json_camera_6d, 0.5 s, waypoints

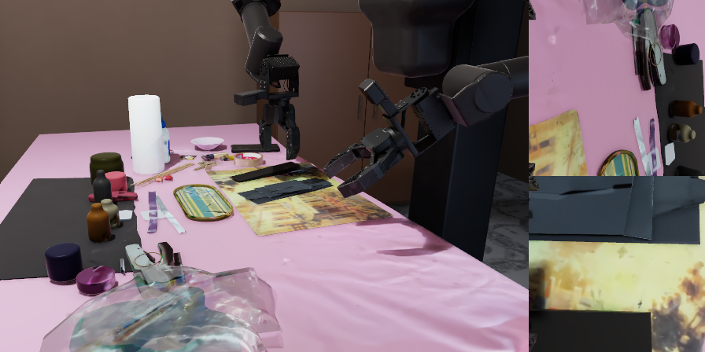R 35 -42 1277, 1 95 30, -55 -25 80, 108. L 119 23 909, -81 58 9, -11 -31 95, 108. Camera 407, 0 -95 -30
{"right": {"position": [0.035, -0.042, 1.277], "rotation": [-0.837, 0.170, -0.521, -0.548, -0.251, 0.798], "gripper": 0.108}, "left": {"position": [0.119, 0.023, 0.909], "rotation": [-0.579, -0.753, -0.313, -0.111, -0.307, 0.945], "gripper": 0.108}}

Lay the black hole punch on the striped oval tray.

{"right": {"position": [0.006, -0.071, 1.337], "rotation": [-0.825, 0.167, -0.539, -0.565, -0.249, 0.787], "gripper": 0.108}, "left": {"position": [0.119, 0.023, 0.909], "rotation": [-0.579, -0.753, -0.313, -0.111, -0.307, 0.945], "gripper": 0.108}}
